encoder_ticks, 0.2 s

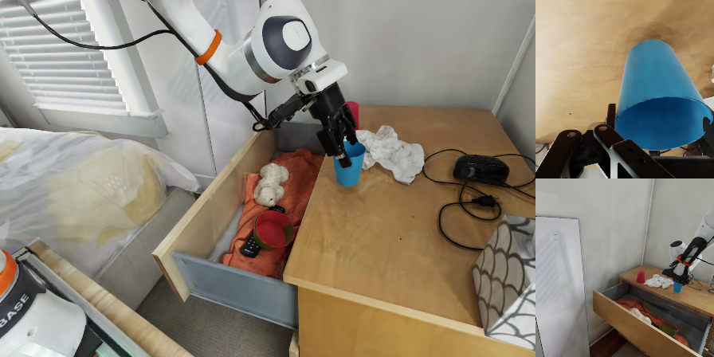R joints 19 34 -41 -117 -14 153 84, 577 -285 88, 2 -49 -87, 100 5 -1, 74. Camera 59 -421 423, 65 47 -59, 53 -85 -9
2263,2439,1585,715,1885,3790,3008,74

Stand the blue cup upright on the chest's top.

2226,2450,1617,732,1906,3803,2977,34
